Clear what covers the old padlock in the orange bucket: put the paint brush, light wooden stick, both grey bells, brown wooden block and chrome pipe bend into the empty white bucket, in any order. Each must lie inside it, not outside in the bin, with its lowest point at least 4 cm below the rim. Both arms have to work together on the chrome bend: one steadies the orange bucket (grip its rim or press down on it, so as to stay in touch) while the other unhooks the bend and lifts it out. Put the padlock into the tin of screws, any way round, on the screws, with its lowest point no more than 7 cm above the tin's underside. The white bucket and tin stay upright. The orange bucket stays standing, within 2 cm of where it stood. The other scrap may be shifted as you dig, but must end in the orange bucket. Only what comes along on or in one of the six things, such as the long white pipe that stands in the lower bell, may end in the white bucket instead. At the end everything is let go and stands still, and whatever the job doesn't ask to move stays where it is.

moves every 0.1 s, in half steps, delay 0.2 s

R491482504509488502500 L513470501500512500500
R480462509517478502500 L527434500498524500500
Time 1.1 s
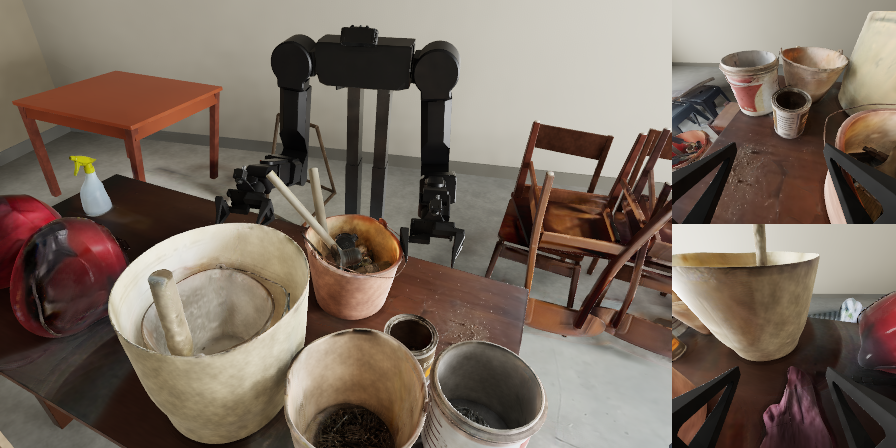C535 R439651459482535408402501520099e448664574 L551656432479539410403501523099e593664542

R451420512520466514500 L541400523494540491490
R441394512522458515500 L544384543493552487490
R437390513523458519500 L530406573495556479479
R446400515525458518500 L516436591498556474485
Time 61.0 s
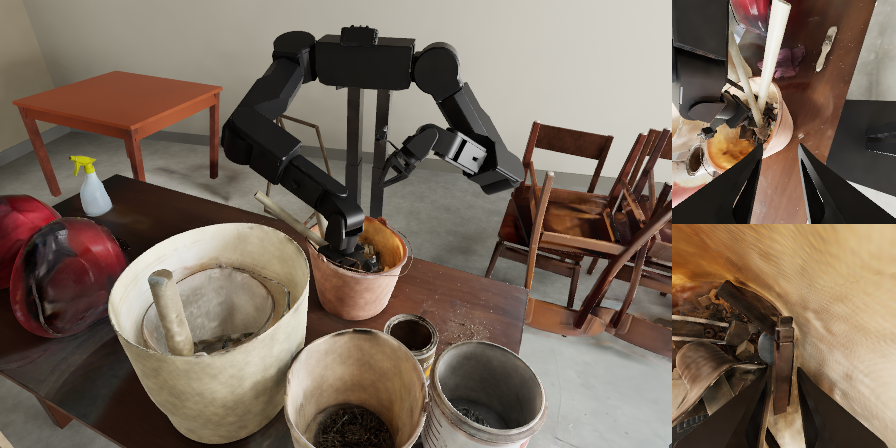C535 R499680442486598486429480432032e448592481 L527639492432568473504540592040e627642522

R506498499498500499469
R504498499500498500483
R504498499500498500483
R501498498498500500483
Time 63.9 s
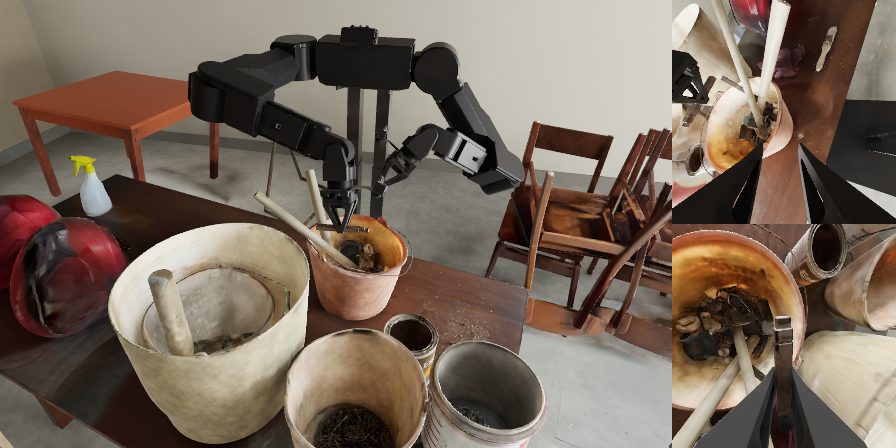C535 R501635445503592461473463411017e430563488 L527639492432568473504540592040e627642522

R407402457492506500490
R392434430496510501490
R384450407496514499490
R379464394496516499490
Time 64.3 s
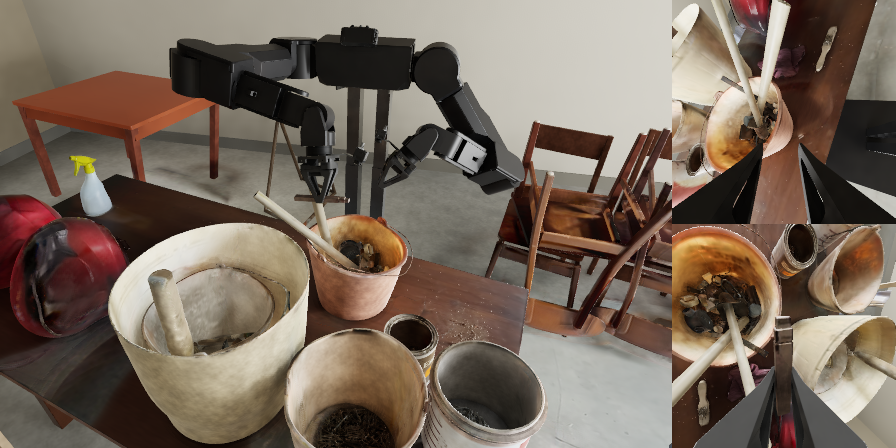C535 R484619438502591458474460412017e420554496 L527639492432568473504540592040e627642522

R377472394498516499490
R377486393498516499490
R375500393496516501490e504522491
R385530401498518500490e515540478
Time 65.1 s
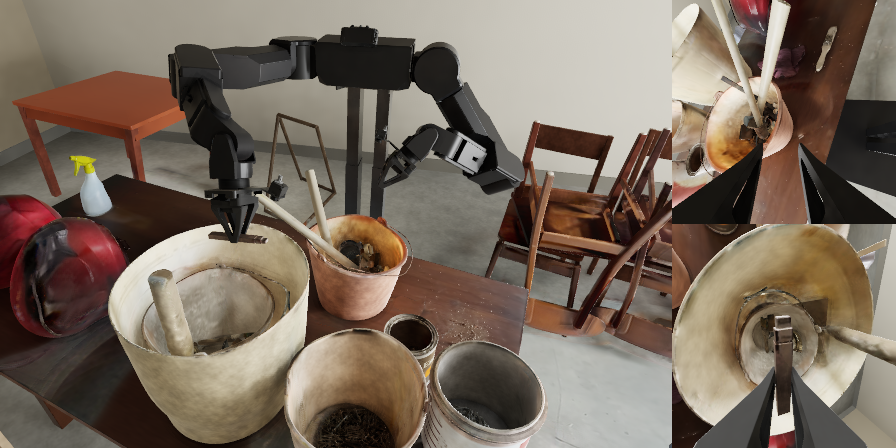C535 R449625404500590456466459415017e422561493 L527639492432568473504540592040e627642522

R460632471504508499490
R469622477502506500490
R473612482502508501490e563578472
R476596494502508501490
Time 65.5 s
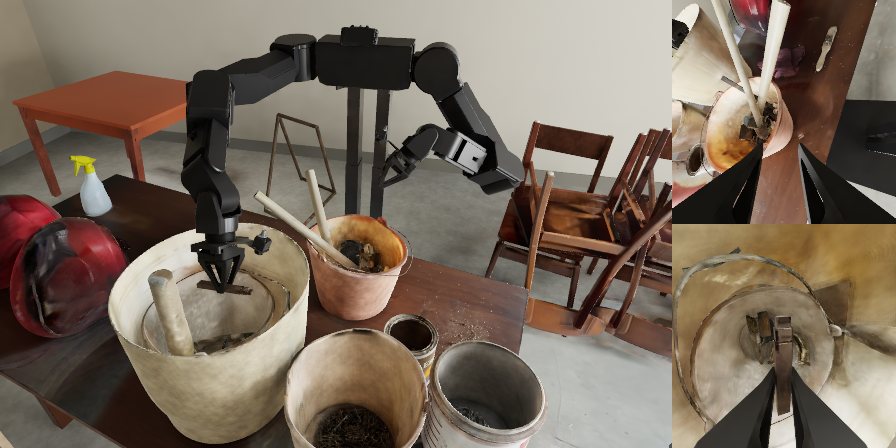C535 R444650397501590457464460416017e432574486 L527639492432568473504540592040e627642522

R485584499500510494490
R486560501
R486548501
R490528502
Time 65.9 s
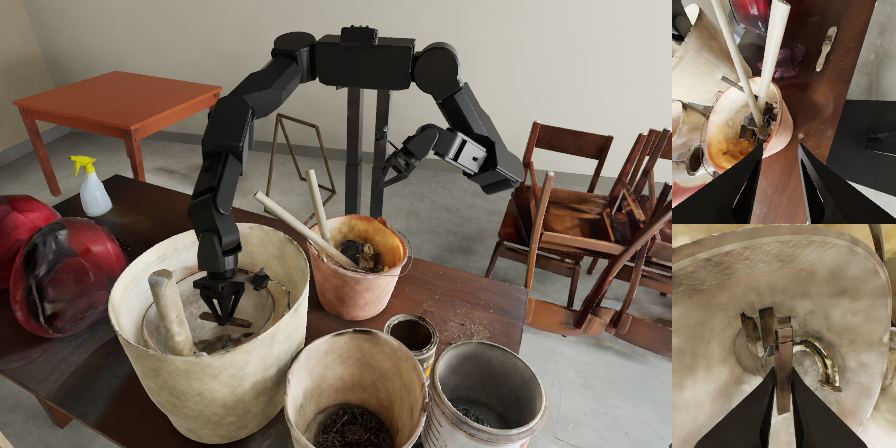C535 R441669397501591458462461416017e442586482 L527639492432568473504540592040e627642522

R490510502
R494496500500502500517
R493496498498502500517
R498496499498500500515
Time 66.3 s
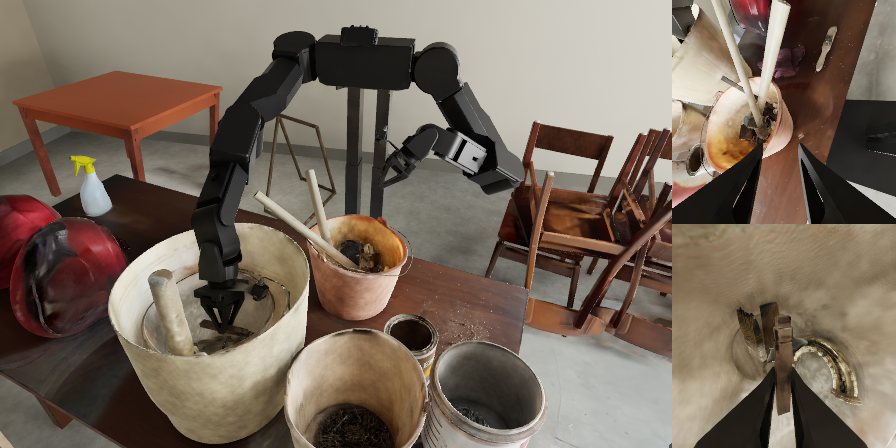C535 R440672397500591458461461416024e446589481 L527639492432568473504540592040e627642522

hold
hold
R494498501
R494498501
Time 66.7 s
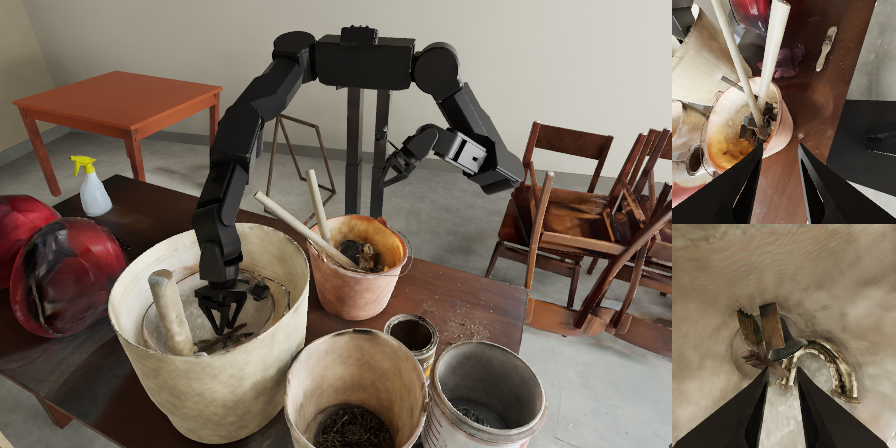C535 R441672397500591458462461416032e445589482 L527639492432568473504540592040e627642522

hold
hold
hold
hold
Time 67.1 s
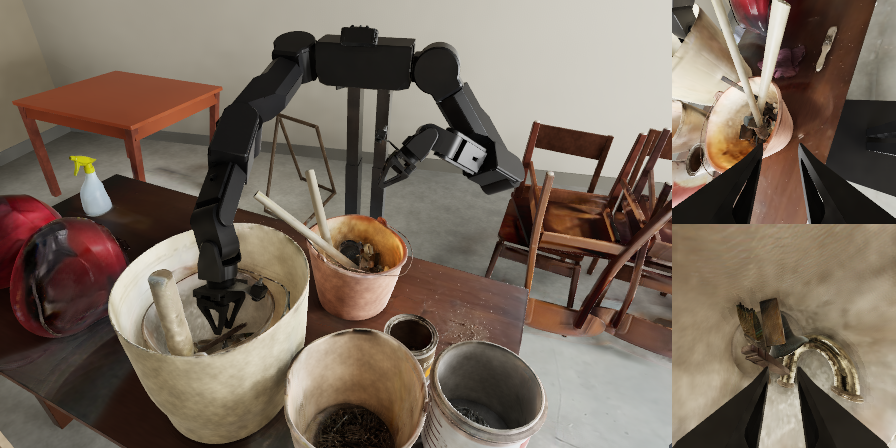C535 R440672398499591458462461416032e444589482 L527639492432568473504540592040e627642522

hold
R501468498
R503434495
R513384495497482503500
R522354497496466509500
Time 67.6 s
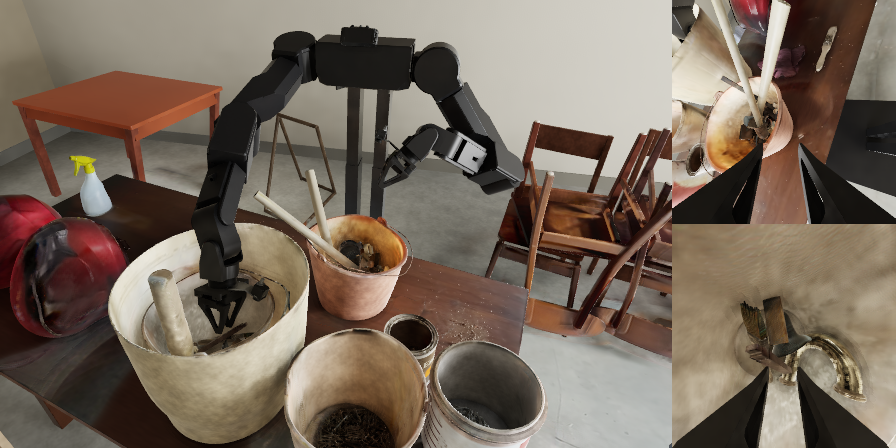C535 R440669399497592460462462416032e441584483 L527639492432568473504540592040e627642522

R535368510498448517500
R537394518498438523500
R538418528500436525500e483426516
R530422528500438525500e488428517
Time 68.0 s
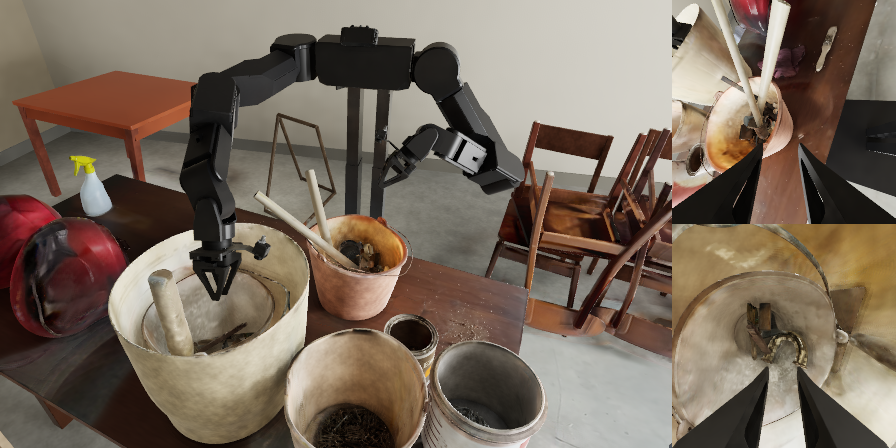C535 R444642400501591458501458409032e432566486 L527639492432568473504540592040e627642522

R536418528501440520500
R537416532502438524500
R549422548506436523500
R556430560510438522500
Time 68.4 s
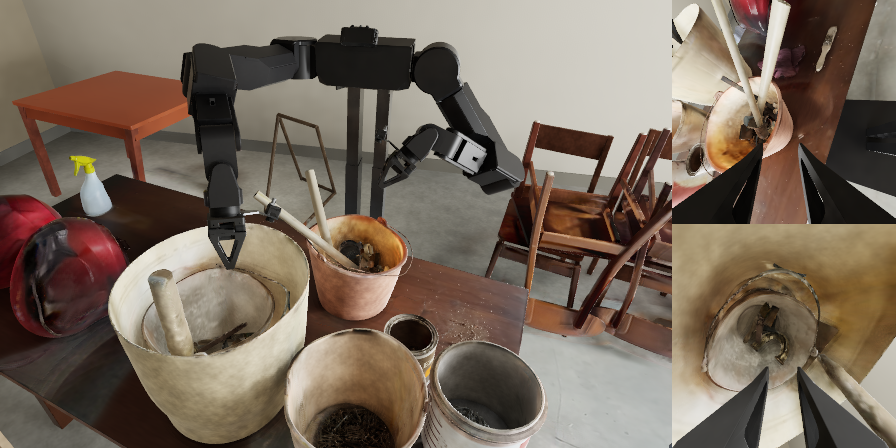C535 R451627406505592460546463419032e432551490 L527639492432568473504540592040e627642522

R575448580516446517500e504440524
R591462593522456513500e506454517
R613486600525468502496
R609502601525478502500
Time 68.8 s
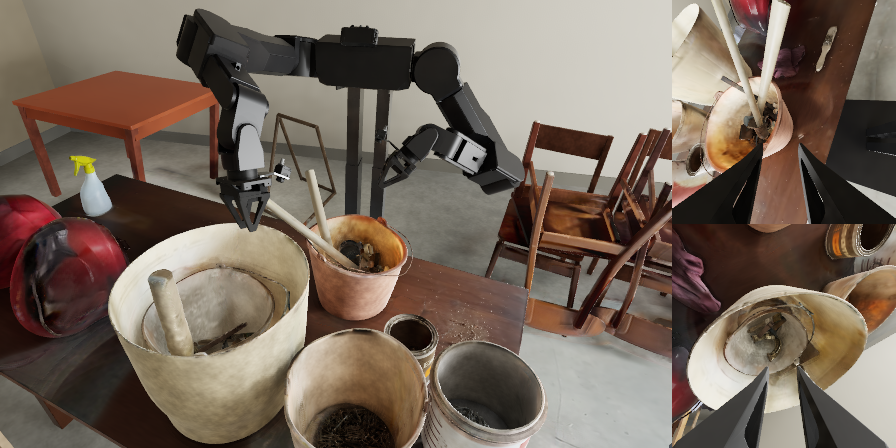C535 R462618419507596473571477434032e433541493 L527639492432568473504540592040e627642522

R620512594525478500495
R621520590525476502500
R621534581523470502500
R620544575519464503500
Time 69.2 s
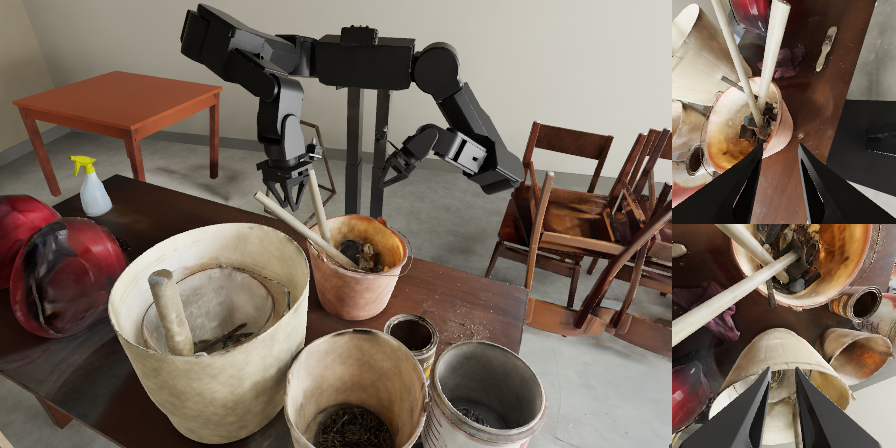C535 R484621440508600494580490441027e440539491 L527639492432568473504540592040e627642522

R620566567517452504500
R619582557516440504500
R604586546514446505500
R581586538510454508500
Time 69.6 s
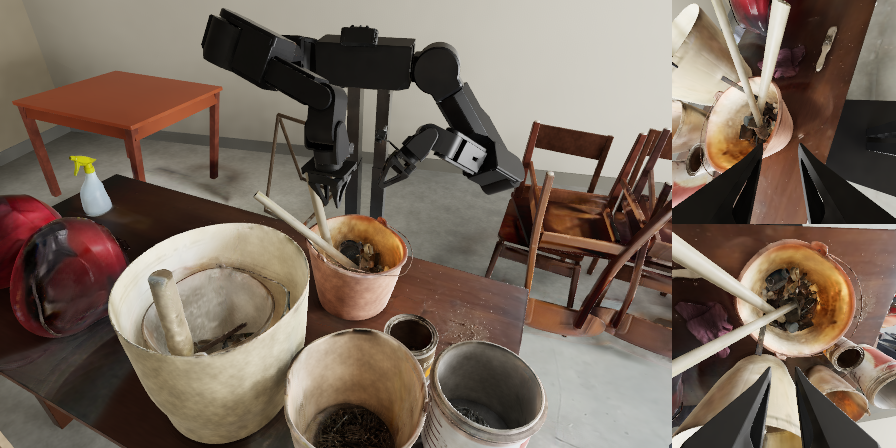C535 R504629449507600504594495466027e452542486 L527639492432568473504540592040e627642522

R545574522505474505500
R519564510503490503500e516562480
R505552503e494564483
R512546505505502497500
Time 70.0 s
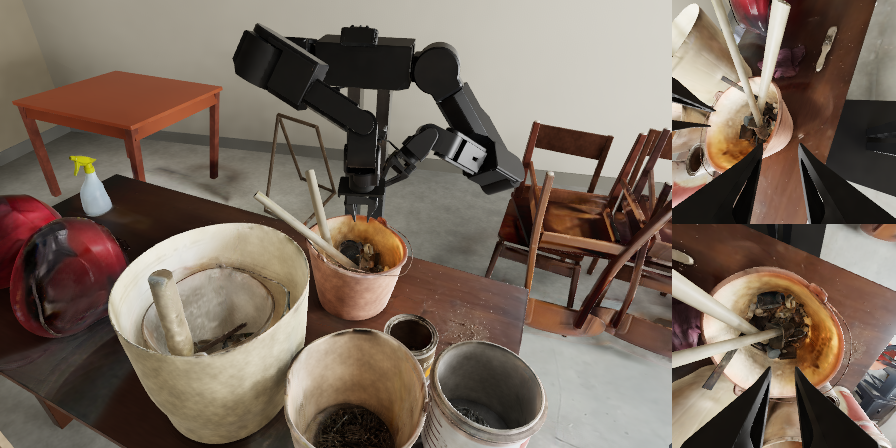C535 R513644454500600508599501490027e465549481 L527639492432568473504540592040e627642522

R505520495
R499506486
R501502489
R501502489
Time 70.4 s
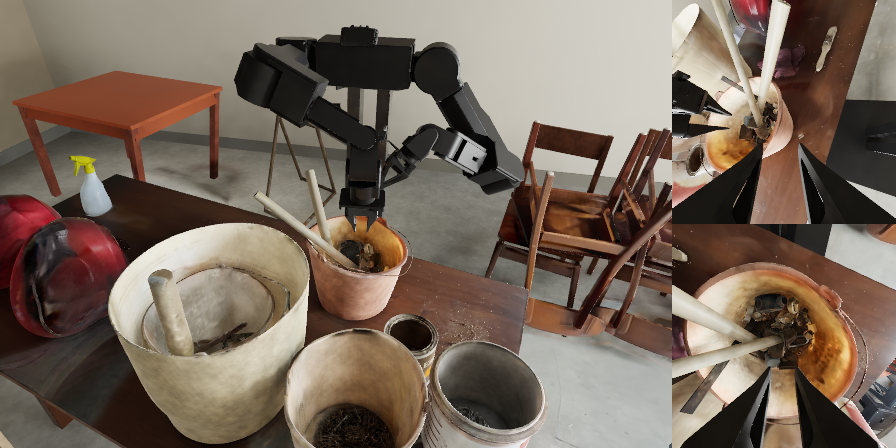C535 R514649456501599511599500490027e464555479 L527639492432568473504540592040e627642522

R502502491
R502502491
R502502493
hold
hold
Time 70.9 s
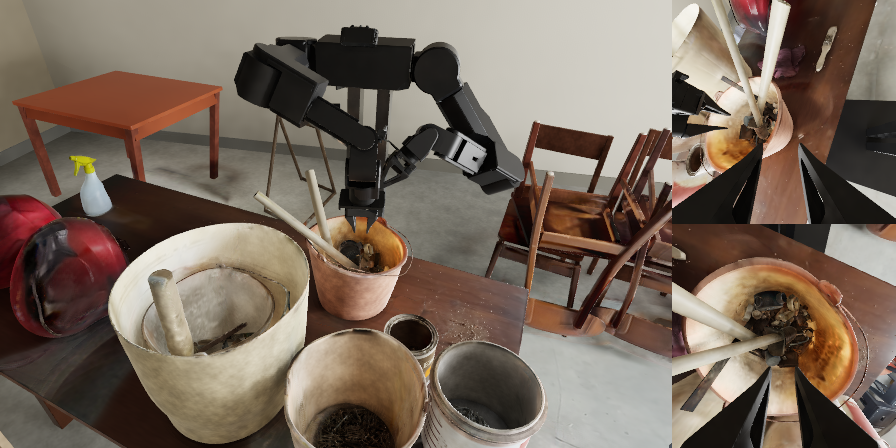C535 R514649455501599510599500488027e464556479 L527639492432568473504540592040e627642522

hold
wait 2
R502524500
R503550497
R504568501
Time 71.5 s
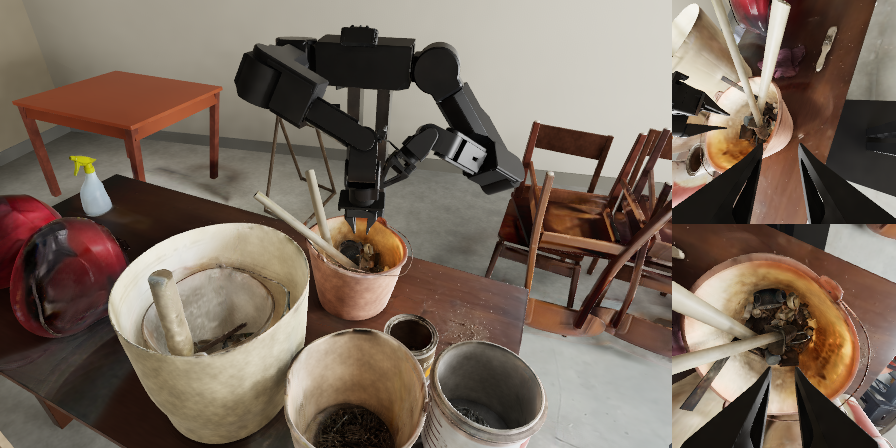C535 R515652454502599510599499488027e465559479 L527639492432568473504540592040e627642522

R502570501e501572489
R502554500e494564493
R509544510505504495500
R501526504
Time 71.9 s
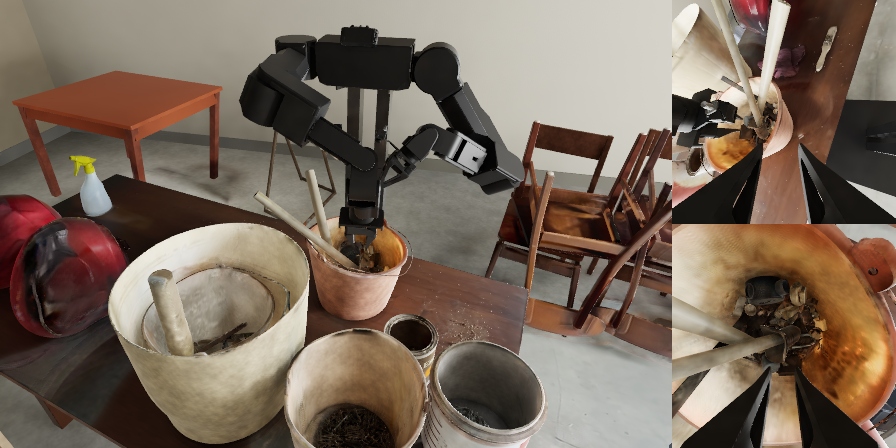C535 R515664454500600510599501489027e465567478 L527639492432568473504540592040e627642522

R497522497
R498524500
R498528500e492536500
R498526500e490538500
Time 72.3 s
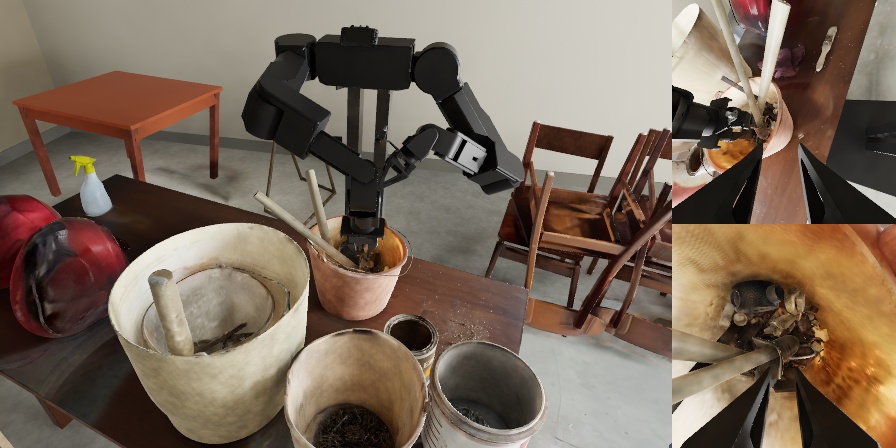C535 R515670454501600510599500489026e465575477 L527639492432568473504540592040e627642522

R504528509
R496512501
R493502496
R493498496
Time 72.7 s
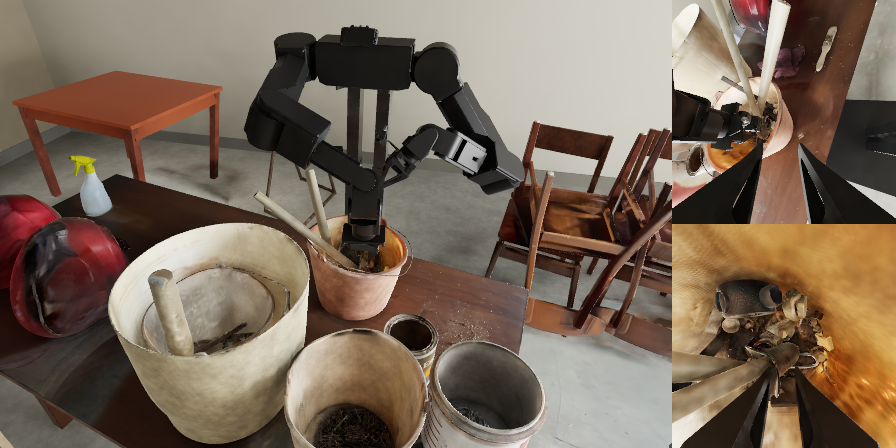C535 R516674456502599511599500489026e465580477 L527639492432568473504540592040e627642522

R495498495
R495498495
R495498495
R495498495
R495498497
R495498497
R497498497
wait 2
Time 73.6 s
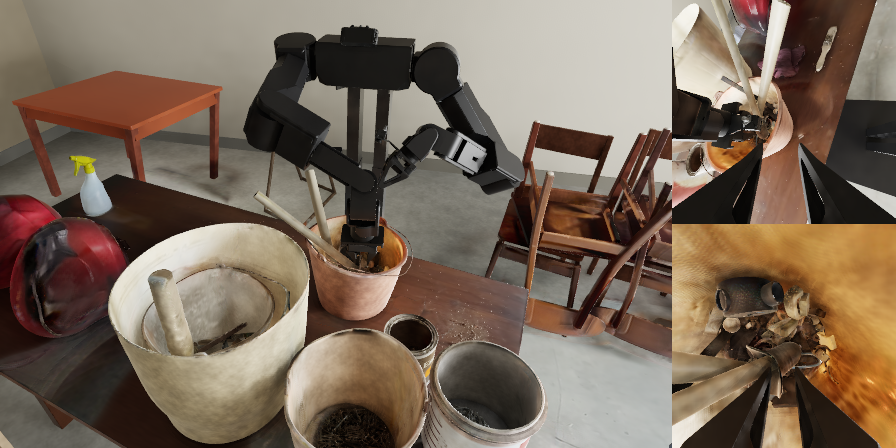C535 R515674455502599511599500489026e464580477 L527639492432568473504540592040e627642522

hold
R500498500500500500474
R500498500500500500474
R500500500500500500488
hold
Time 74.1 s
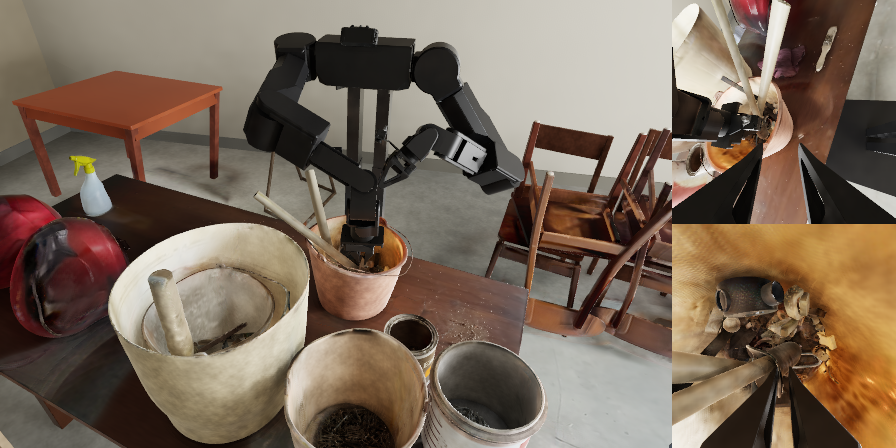C535 R516674455502599511599500489003e464580477 L527639492432568473504540592040e627642522

hold
hold
hold
hold
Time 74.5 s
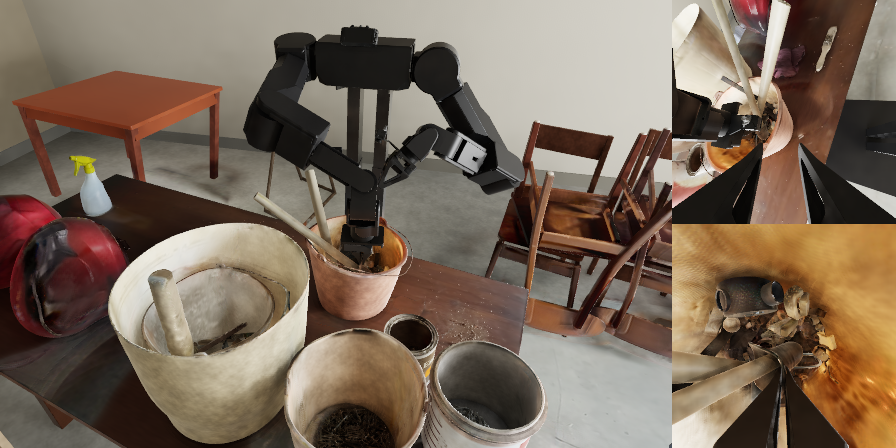C535 R515674455501599511599500488003e464578477 L527639492432568473504540592040e627642522

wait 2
R500476500
R500454500
R501432498
R502424500
R503424503498494499498
R499420504496494499498
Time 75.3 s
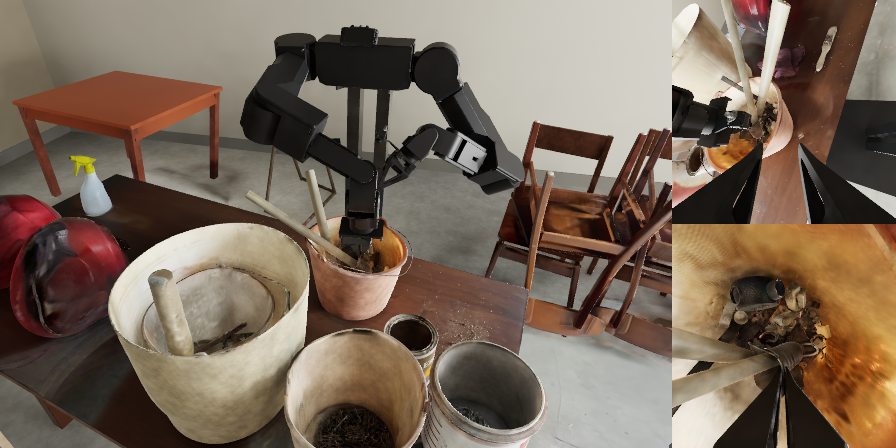C535 R515663453501600510599500487003e462572478 L527639492432568473504540592040e627642522

R496410501492494500498
R494406500492492500498
R496422501492490500498
R497438503494492500498e482458511
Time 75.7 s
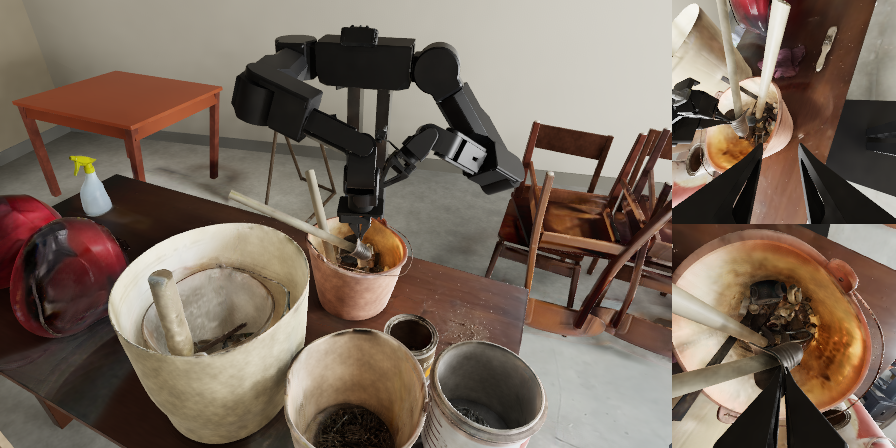C535 R513647452501600505599499489003e459562479 L527639492432568473504540592040e627642522

R500468508e487484505
R504488507
R502496508
R502496510
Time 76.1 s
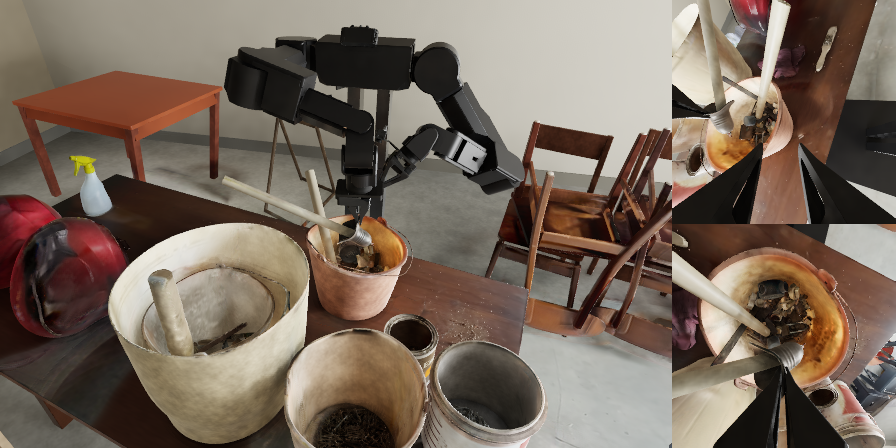C535 R513641452502600504599498490003e457557480 L527639492432568473504540592040e627642522

R504496507
R504496507
R501496504
R501496504
hold
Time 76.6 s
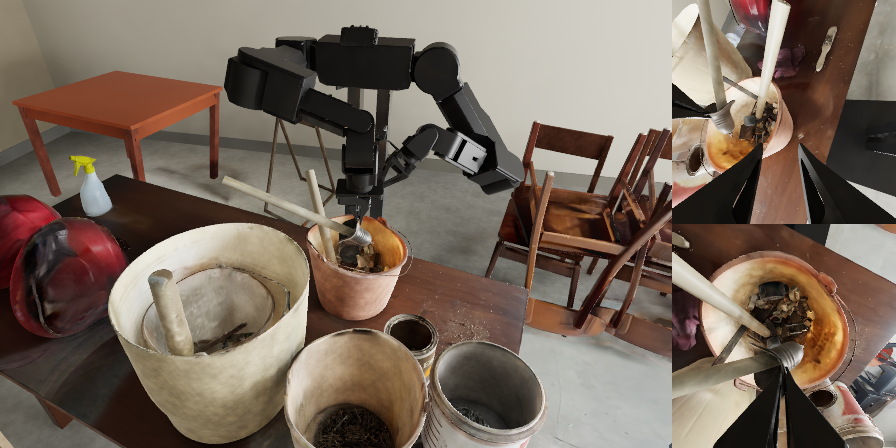C535 R513641453502600504600499491003e457557480 L527639492432568473504540592040e627642522

hold
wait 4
R483474496499498502498
R466446494497496503498
R436412485491494506498
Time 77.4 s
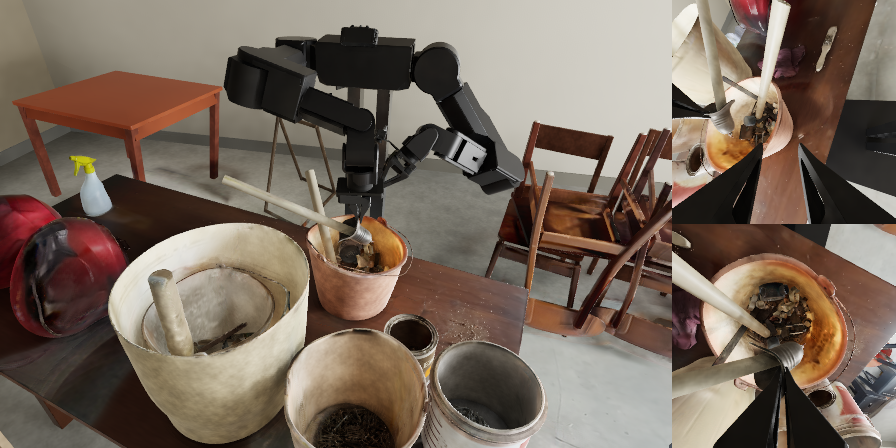C535 R512637453501600504600499493003e454551482 L527639492432568473504540592040e627642522

R422398486492492510498
R411402473493492512498
R407412459491490513498 Le508490492
R397436441491494515498 Le510488491
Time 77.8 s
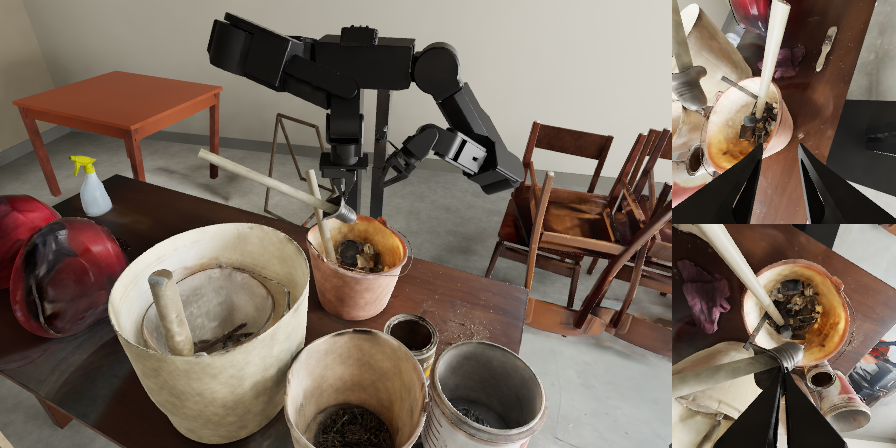C535 R498617449497600499600503500003e449536490 L527639492432568473503540592040e627642522

R391448426491498513498
R392464405489500513498
R389468394488502511498
R390482389488504511498e478536485 L494502475508496492500
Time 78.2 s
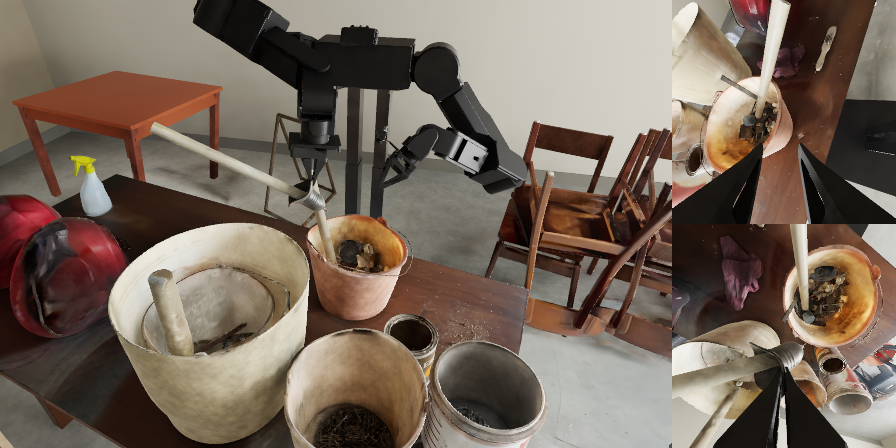C535 R482608438489599494599511509003e445528495 L528639492432569473504540592040e627640519

R390490387488504511498e476552477 L489506447516490482500
R403534392494504501498 L476506405522484474500
R412556394493502506498 L470516388534478469500e444448349
R429586406496502507498 L465526377533476467500e461396333
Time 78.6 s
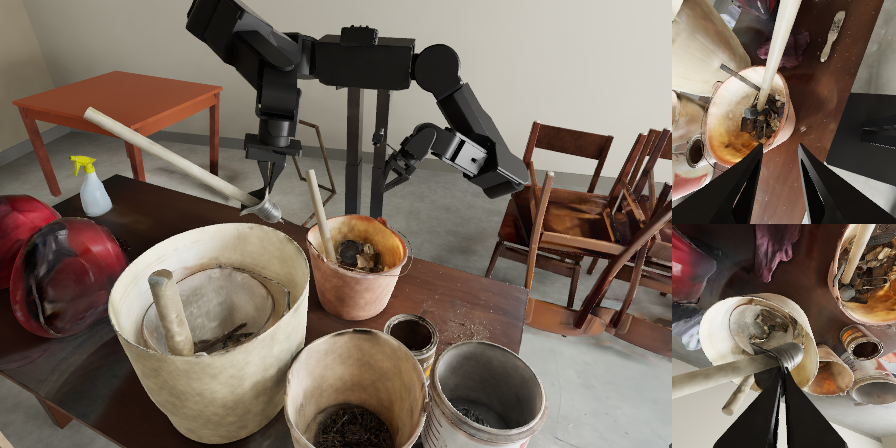C535 R463605418482597485597519513003e442534493 L528640483445580475502531595040e623636506

R457610420498502507498e530616445 L484542376530478455500
R490636443501500506498e535628448 L495572388528476456500
R510648458505500495498 L489588398523476461500
R510632467 L488594433520482472500e449470451
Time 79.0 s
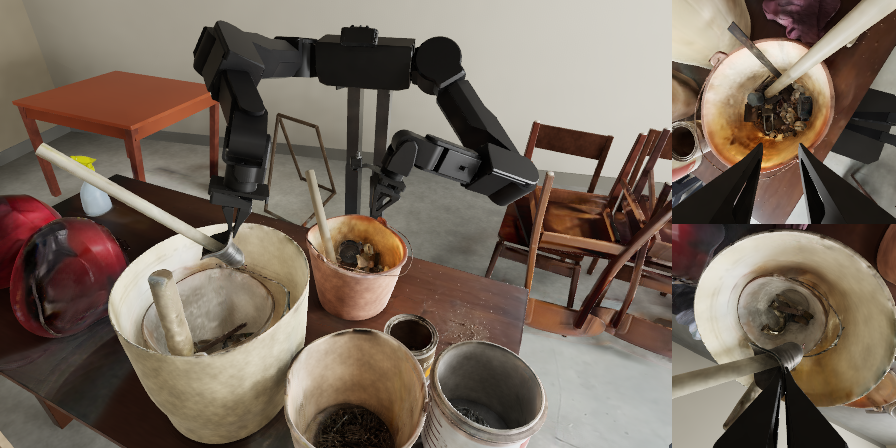C535 R452627402478596483596525515003e447555484 L522647457472595485490512599040e612621479

R504616468 L485588456516488480500e456482464
R497602480 L496566476508492490500
R497596488500504502498e545590491 L495556489505496497500
R497576495e538574495 L498546499e493486489
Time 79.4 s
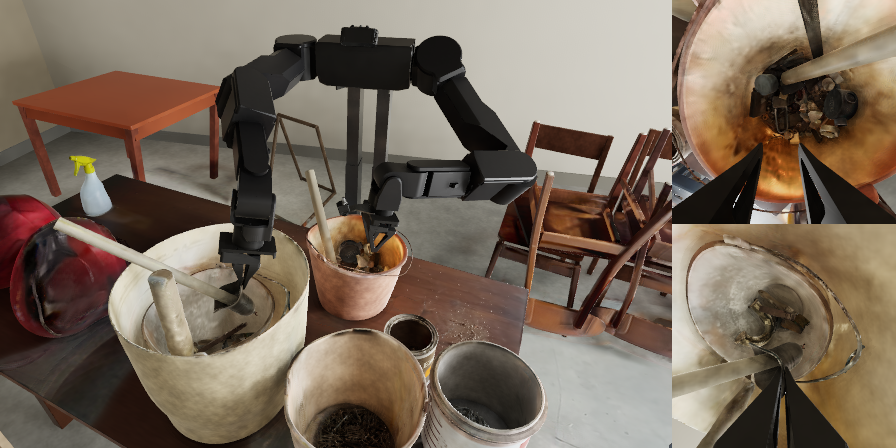C535 R453648397477596483595526517003e455573479 L521661449484598491484507598040e606615471

R508566500500508492498 L497548505e492482485
R504536499 L505528503
R504516501 L505506495
R504510501500502502516 L503502495
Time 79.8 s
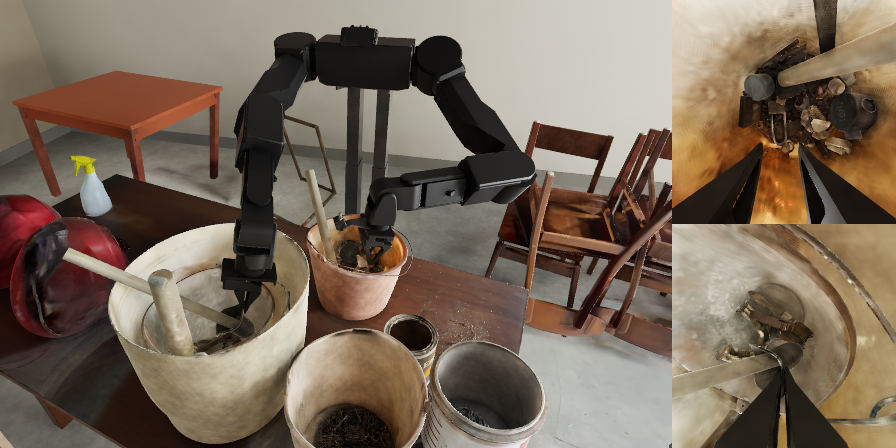C535 R452657397478596483596524516003e459582478 L520668450484598492485506599040e605614470

R507510502502500500516 L503502495
R507510502502500500514 L503502495
R509512502 L503502497
R509514504
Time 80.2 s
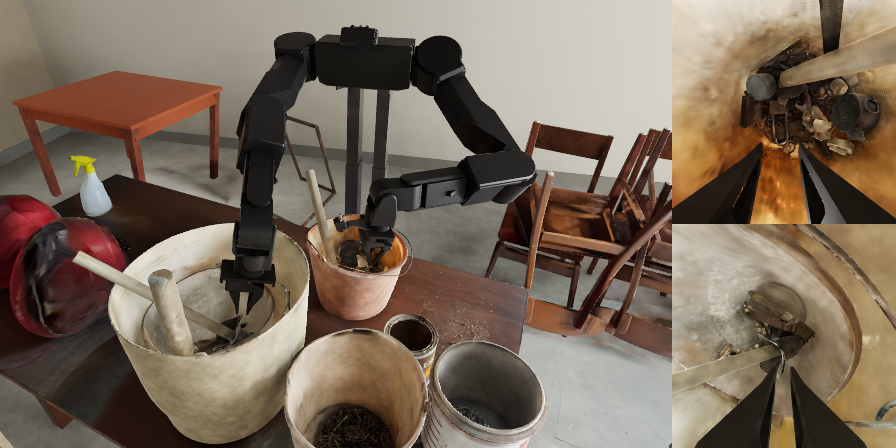C535 R452657396478596483596525515018e461583478 L520668450485598492485505599040e604614470

R505512505
R499504502
hold
hold
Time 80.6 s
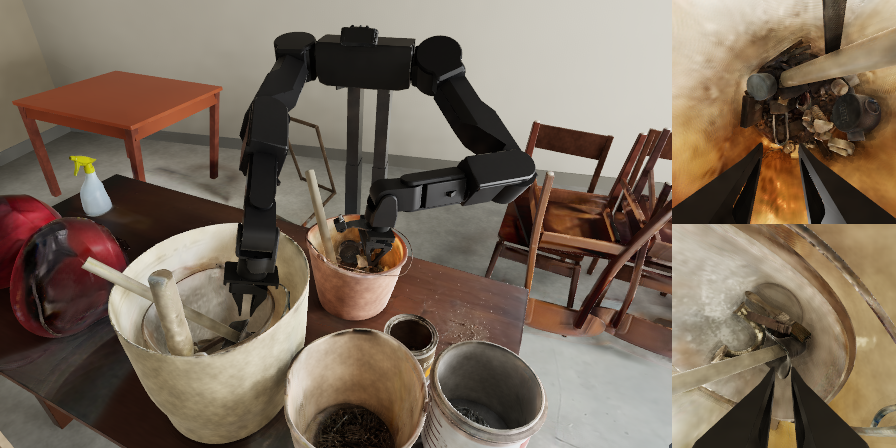C535 R453658397478596483596525515018e462584478 L520668450485599493484505599040e604614470

hold
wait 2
R500470502 L497526497496492491508
R502440501 L496554491491486482508
R508396506500494498500 L489566497494492483506
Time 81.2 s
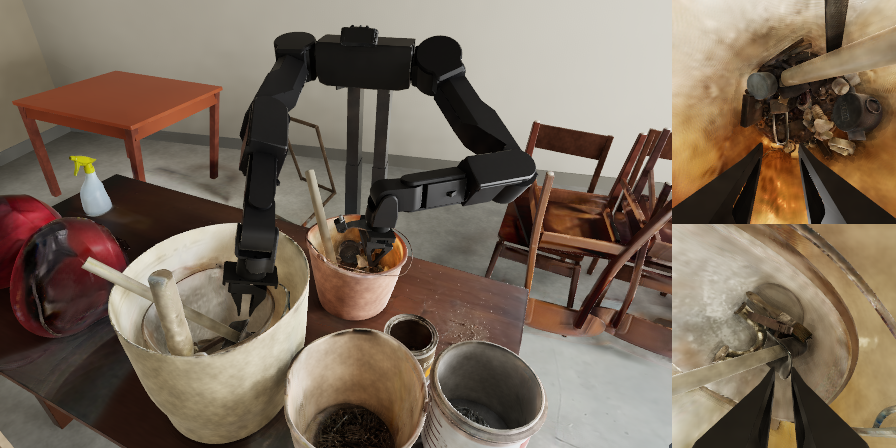C535 R453658397477596485596525513018e459581478 L521669448487599491480507598043e603614469

R501360506 L478568512500496490500e453510485
R503356522496494499500 L487556507499498494500e468498485
R515368535498494499500 L497542503499504494500
R532386562501490496500 L487514497
